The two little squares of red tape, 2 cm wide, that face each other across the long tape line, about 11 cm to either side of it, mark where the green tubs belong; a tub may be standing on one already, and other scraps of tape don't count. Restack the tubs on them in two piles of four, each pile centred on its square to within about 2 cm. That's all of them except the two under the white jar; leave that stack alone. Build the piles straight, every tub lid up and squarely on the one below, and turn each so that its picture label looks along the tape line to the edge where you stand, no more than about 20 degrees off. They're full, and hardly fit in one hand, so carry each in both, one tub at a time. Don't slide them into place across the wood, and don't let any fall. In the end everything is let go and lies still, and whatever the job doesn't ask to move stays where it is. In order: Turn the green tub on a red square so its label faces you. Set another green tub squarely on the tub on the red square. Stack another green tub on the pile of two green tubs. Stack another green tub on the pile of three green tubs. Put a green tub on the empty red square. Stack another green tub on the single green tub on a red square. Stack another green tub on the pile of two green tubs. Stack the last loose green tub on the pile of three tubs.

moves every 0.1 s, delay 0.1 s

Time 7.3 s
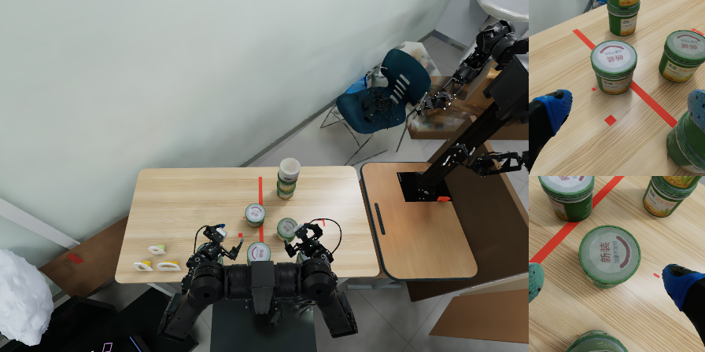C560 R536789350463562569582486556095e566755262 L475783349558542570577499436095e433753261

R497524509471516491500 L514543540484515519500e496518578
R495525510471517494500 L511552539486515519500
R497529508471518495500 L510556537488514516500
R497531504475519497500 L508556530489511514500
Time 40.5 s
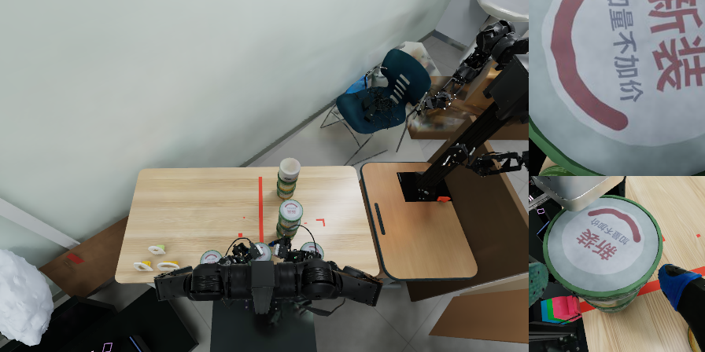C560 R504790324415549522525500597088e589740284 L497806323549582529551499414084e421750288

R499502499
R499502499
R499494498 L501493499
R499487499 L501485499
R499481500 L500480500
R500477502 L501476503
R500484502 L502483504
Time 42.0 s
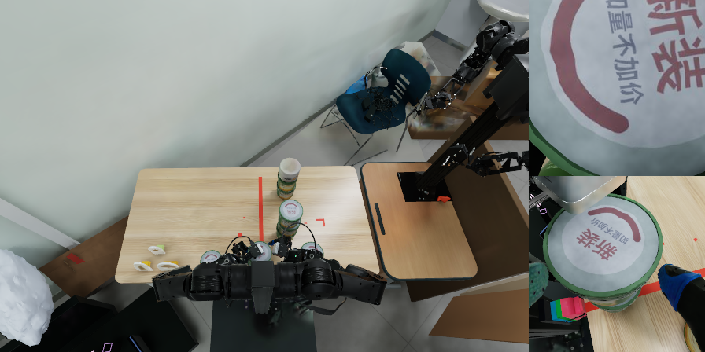C560 R504784323416550521525501597088e591736285 L497799322549583527550499414084e420749288

L500498501
hold
hold
hold
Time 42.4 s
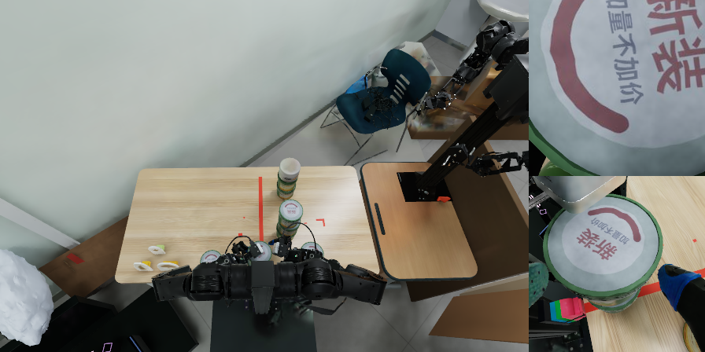C560 R504783323416550522525501597088e591736285 L496799322549583528551499414084e421749288

R503496505500502500490 L504495506500501500490
R507491509500503500490 L507490510500503500490
R512478518501505500490 L512477521501505499490
R515469524501506500490 L515467527501506499490
R512456532502503499490 L511454536503503500490
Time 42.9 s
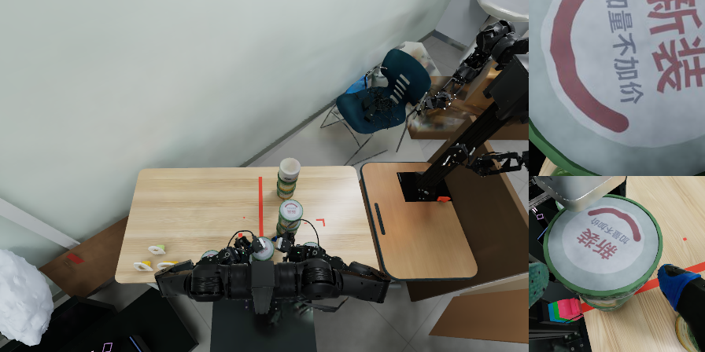C560 R507778328417549525530502595087e592732286 L500793327550583524546497411084e423751294

R507448535 L506447538
R501446537504499499490 L501445539503500500490
R497449535504499499490 L498448537
R496454529503502500490 L497454533503503500490
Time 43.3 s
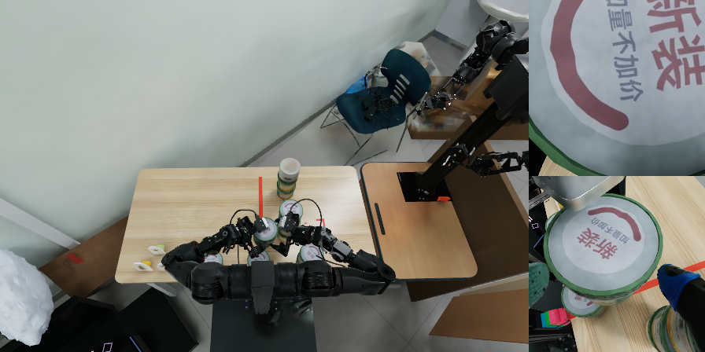C560 R509758341418550527532503595087e593728292 L501774340550583523545497411084e427750308

R498458525503505500490 L499458529503506499490e502473530
R505465520502509500490 L506464525501510499490e505471531
R511469519502512500490 L512468525501513500490
R524479518501516499490e504491493 L526477524501516500490
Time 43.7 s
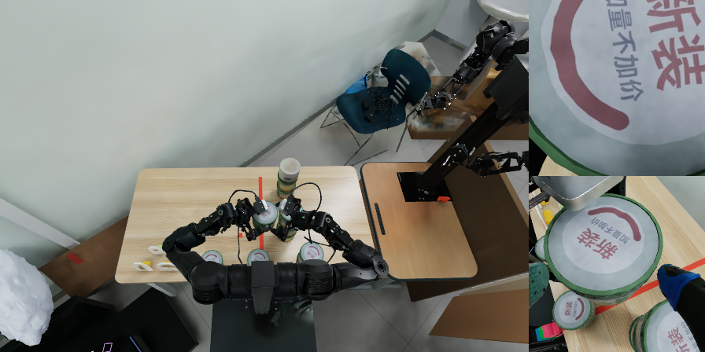C560 R510742351421550537544502590087e592731297 L501757352553583518533499406084e432740322

R535485517501518499490e508483480 L537484524501519499490
R545493514500520500490 L546492519499520500490e539476531
R550498512500520500490 L551496517499520501490e544473528
R543503506500518501490 L543501510499517501490
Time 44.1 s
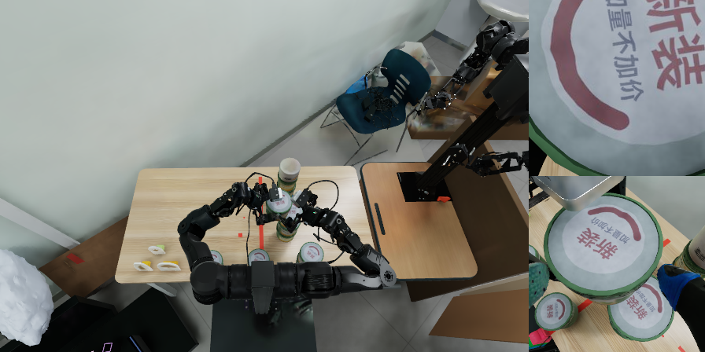C560 R523738358433550555563499578087e593729292 L515754360556582506511500401084e443734332

R536506500499516501490e485538478 L535503503499515500490
R519510499500509502490 L519508500499509500490
R507513500500504501490 L507512501499504500490e503494502
R502514500 L502513500e496496501
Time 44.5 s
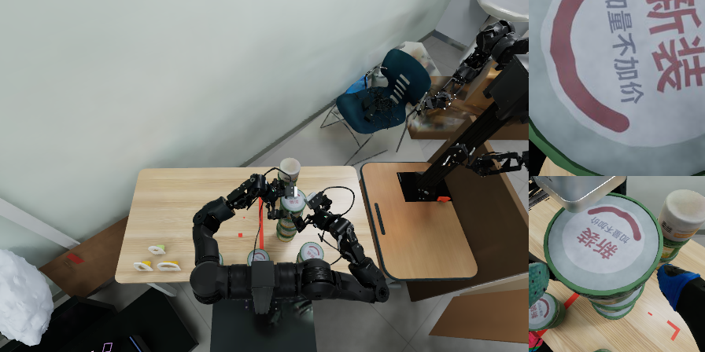C560 R534741359443550565575500566087e590738284 L527756362556583497494500400084e454731337

R500513500 L500512500
R500508501500500501514e493512498 L499506500500500500514
R500506500499500500509e494511501 L499505499499500500512
R499506498498500500506 L499505498499500501509
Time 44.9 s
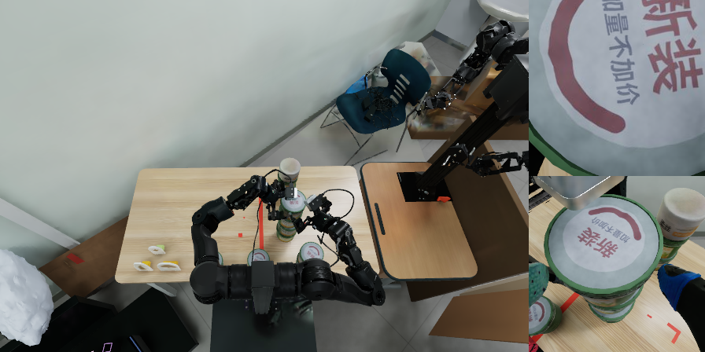C560 R534743359443548567576499565090e588742282 L528758362558581496493501400089e453730337

R500503499 L496506501
R500504499 L496505501
R500504499 L496505501
R499502499 L497504501
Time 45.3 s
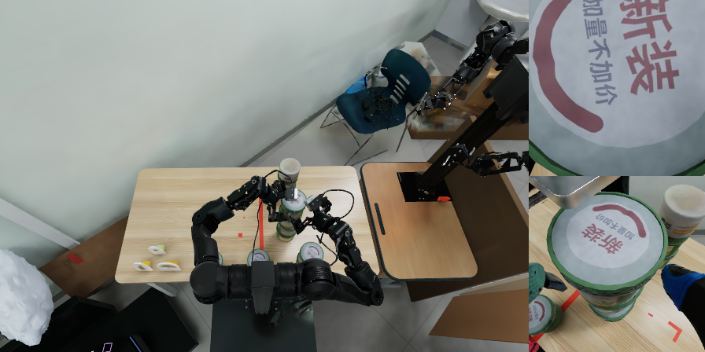C560 R534744359444549567576500565093e587743282 L528759362558581496492501400094e453730337

L498503501
L499502500
hold
hold
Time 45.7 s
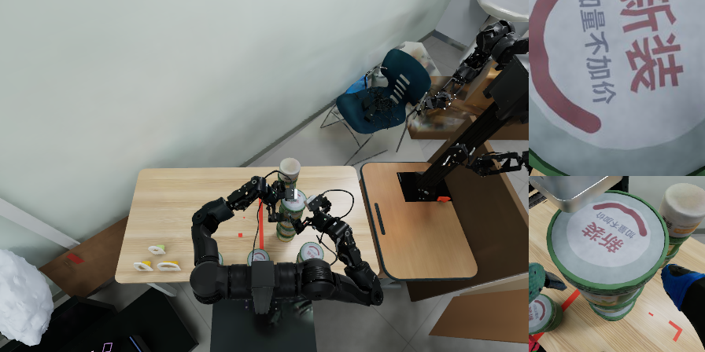C560 R534744359444549566576500565093e587743282 L528759362557582496492500400094e452730337

hold
R504497495 L494495501
R508493490 L489491502
R505485492502498499500 L484491502500498499500
R499479495503496497500 L483491501501497497500
R486478500504493496500 L477498497501493495500
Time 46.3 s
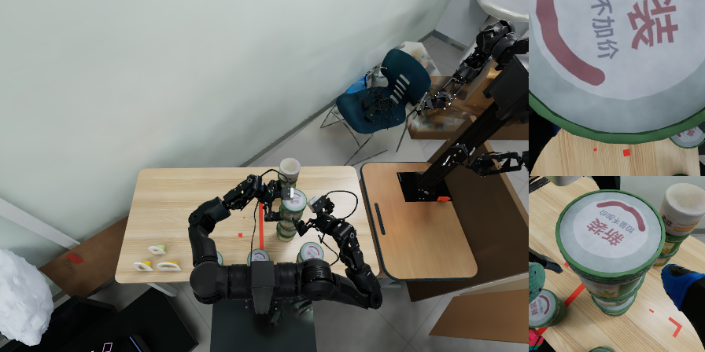C560 R536741356442549565575500567093e587743281 L523757362557582496494499400094e448730336

R476478503505491497500e515478525 L473502494500490494500
R457486501501486497500e514472538 L460510489500484491500e449517467
R443491499499482497500 L452513485501480488500
R439501493496480494500 L445522477502479488500
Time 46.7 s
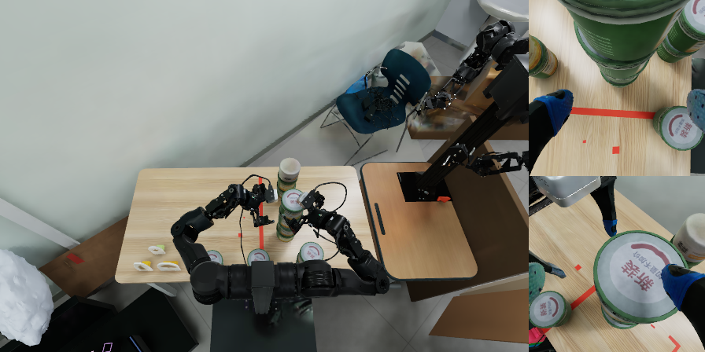C560 R524735356434550556563496577093e590736293 L510759359566575508513499401094e433734325

R433507488494478492500e470514579 L446523472504479487500
R432515481493477489500 L448526470504480489500
R440519477494479489500 L451527469503482491500
R462521481495487491500 L461525472502486494500
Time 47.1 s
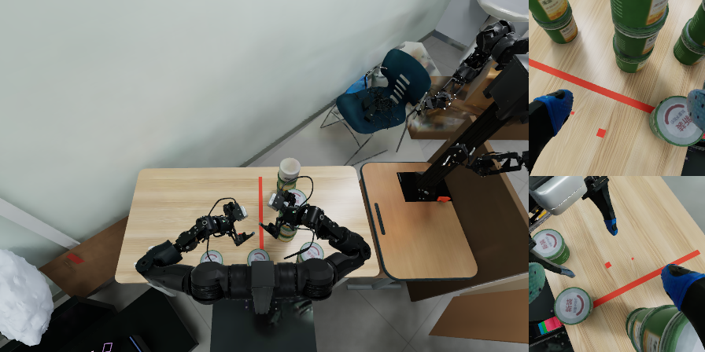C560 R501739349428561532539497592093e581739316 L489768350572560535543501409094e413731296

R474521484496492494500 L468523476502489496500
R481521487497494496500 L475518480502492496500
R484521488497495496500 L476518482501492497500
R482526486497495497500e493502505 L473520481502491497500
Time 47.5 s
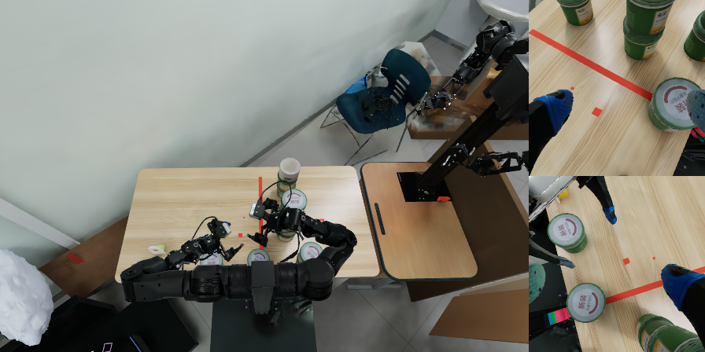C560 R490748342431569521527497596093e572741324 L477775341570552548556502417094e409718284

R479533483496495497500e493504503 L468524478503489497500
R480538483497495497500 L466528476503489497500
R480538484498495498500 L467528475503489497500
R483537485497495498500 L471526477503490498500
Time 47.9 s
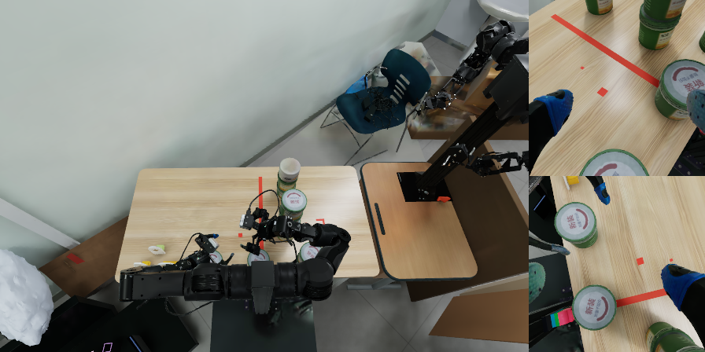C560 R483761336433573515519498598093e568744325 L465784333565544562568503427094e409715283

R485533487497496499500 L477523479502492498500
R482540487498496499500 L474529478503491497500
R478550484499494499500 L468536474504489497500
R476559482498493498500 L467546468504488497500
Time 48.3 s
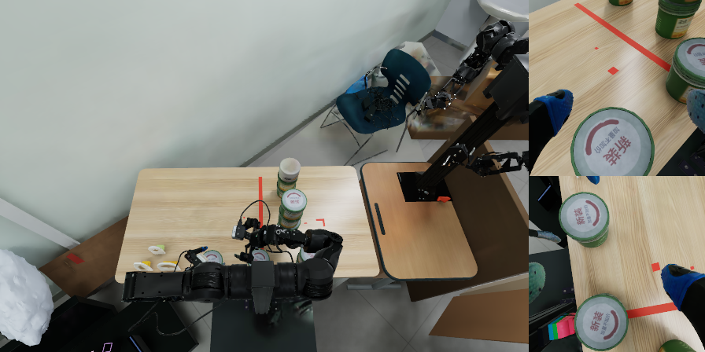C560 R476776331434574509512499599093e563750322 L455794325557537573578503437094e410723282

R475562484498493498500e475531475 L468551467504487496500e521555466
R478558486498494498500e474531472 L475552471503489496500e530556462
R480552487496496499500 L476549475503488497500
R486537494498497500500 L485537483502493499500
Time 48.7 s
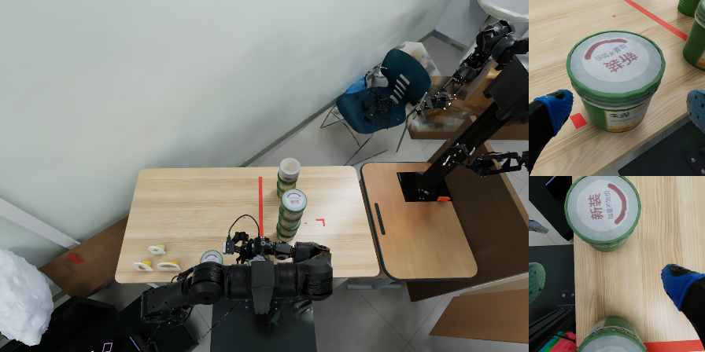C560 R465801324435576501501499600093e554761314 L444815311545528585588499453094e419745272

R492526495e487511484 L491526490502496500500
R496513497e492509485 L494512498
R498503498 L498504500
R499499502
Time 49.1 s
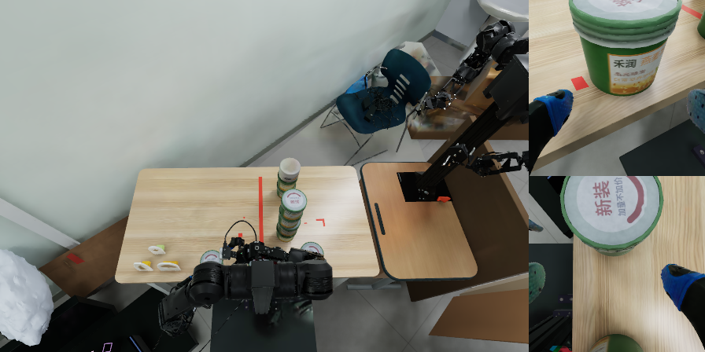C560 R464808322436576499498500600093e550763310 L442822308542527587590499457094e428755270

R499499502
R499498502
R499498502
R500499502
hold
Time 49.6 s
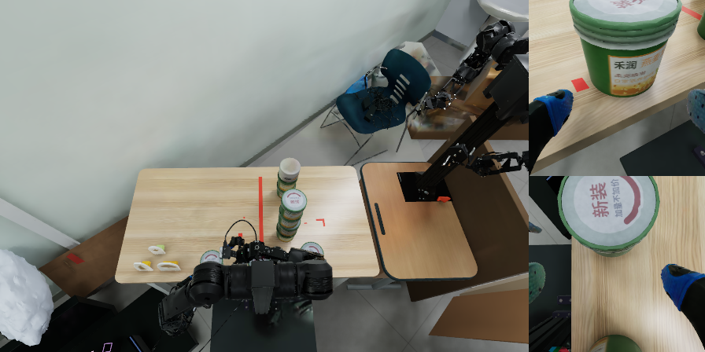C560 R463807323435576499499500600093e550764310 L442822308542527587590500456094e428755270

hold
hold
L503502507
L506504514
L510506524
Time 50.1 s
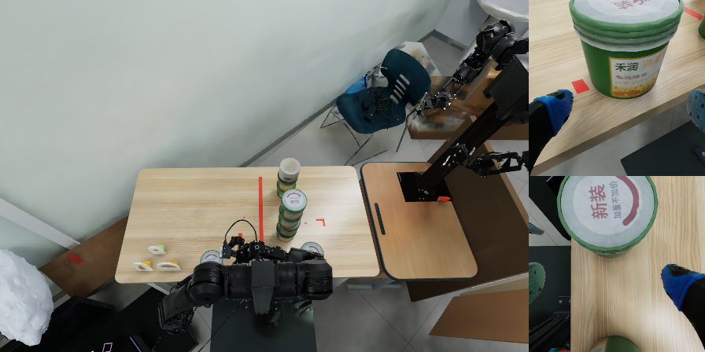C560 R463807323435576500499500600093e550764310 L442822310542527587590500456094e428755271

Re496505489 L515507530
Re495506487 L514506525
R499501497 L511504518
L505503508500500499468
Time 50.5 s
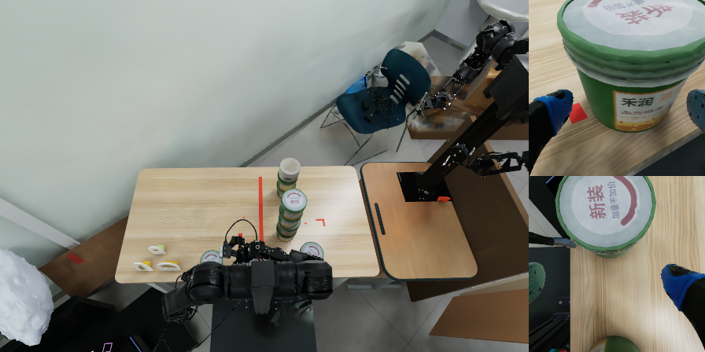C560 R463807323434575500500500600093e550765307 L446825320542526587590500456094e429757275

L502501502500500499468
L501500500500499500477
L501500500500499500477
L500501500500500500477
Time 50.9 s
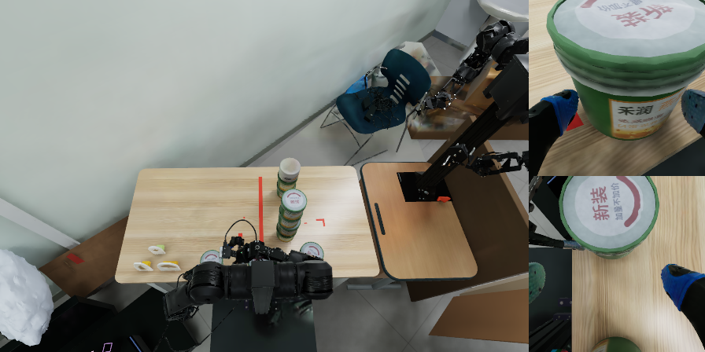C560 R463807323434575499499500600093e549765307 L447825321543526587590500456085e430757275

hold
hold
R494504501 L501499500500494500490
R488508501 L502498500500489500490
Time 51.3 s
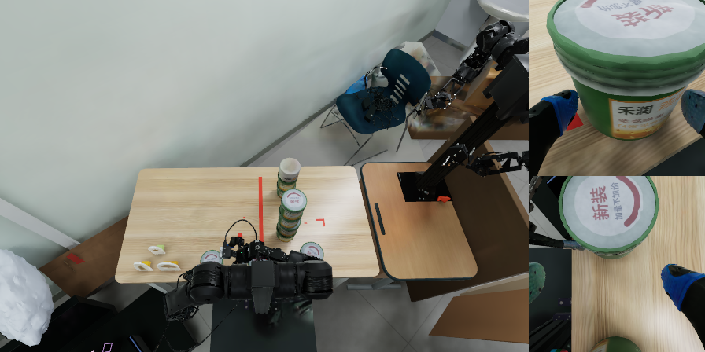C560 R463807323435576500500500600093e548765307 L448825321542526587590500457085e430757275

R481514502 L502499500500482500490
R476518502501499500500 L502499499500476500490e511501476
R481516501e476502496 L502500500500479499490e513503478
R487512501e482502495 L501501499500484499490
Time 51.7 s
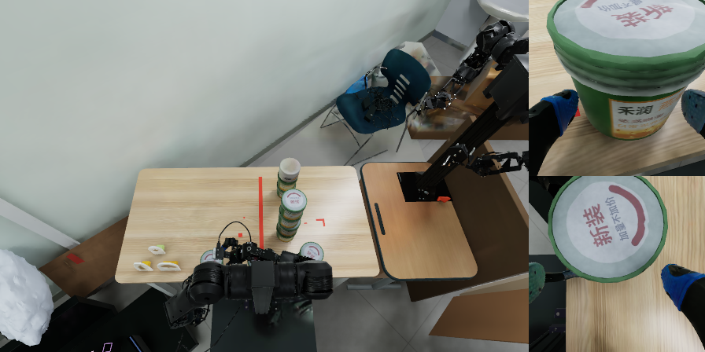C560 R455813323435576500499499600093e541766307 L448825321518526595598500481085e432757269

R494507500499501500472 L500501500500492500490
R498503500499500500472 L499500500500497500490
R500501499499500500478
R500501499499500500478
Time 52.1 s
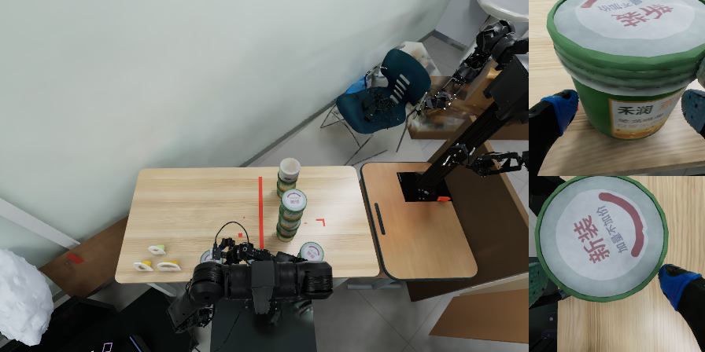C560 R453815324435576501499498600088e537766306 L449825321509526596600499491085e434758266

R500501498499501500478
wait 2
R500493499 L500493500
R500485499 L500485499
R499480499 L499479500
R497476503 L498476504
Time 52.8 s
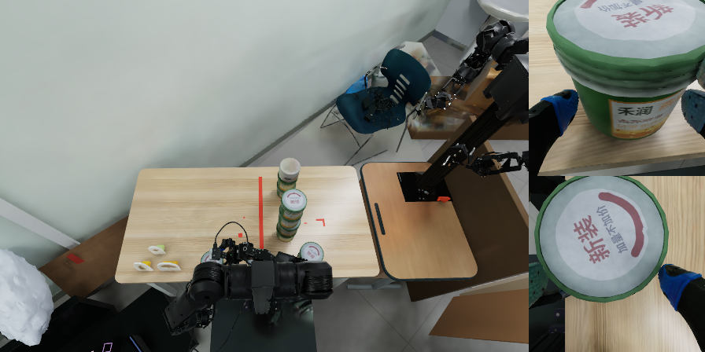C560 R453813323437577499499500600088e538766306 L449823320509530595600499491085e432755265

R498483504 L498484505503500500490
R498491503 L499491504
R498495502 L499495504
R498495502 L499495504
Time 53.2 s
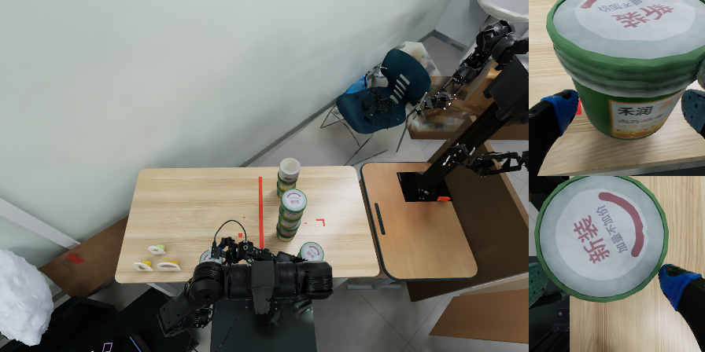C560 R453809323437577499499500600088e538766306 L449820320509530595600499491085e429752264

R499495503 L499494504503499500490
R499495503 L498495504503499500490
R499496502 L498495504
R499497501 L499496503
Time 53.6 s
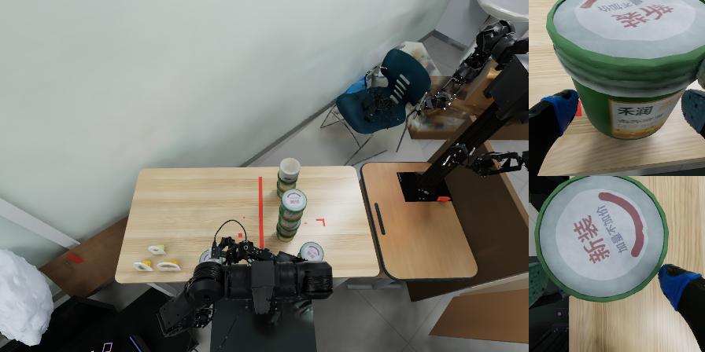C560 R453809323436577500499500600088e538766306 L449819320509529595600499491085e429752264

R499498501 L499498503
L499499502
L499499502
hold
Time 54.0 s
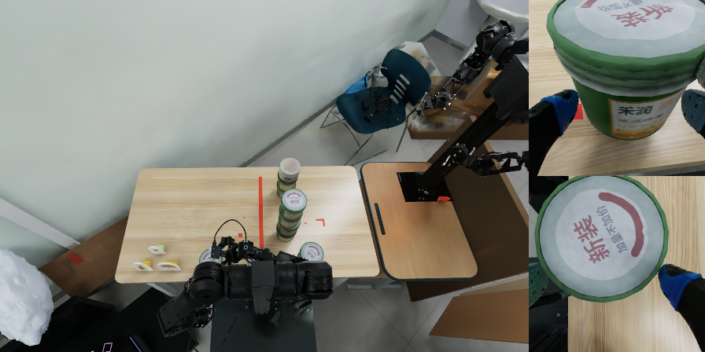C560 R453808323436577500499499600088e538766306 L449818320509528596600499491085e429752264

hold
R505497505500502500490 L505497507500502500490
R510494510500505500490 L509494512500505500490
R521494522500510500490 L520494525500510500490
R529496531500514500490 L528496534500514500490
R537498541500518500490 L536499545500519500490
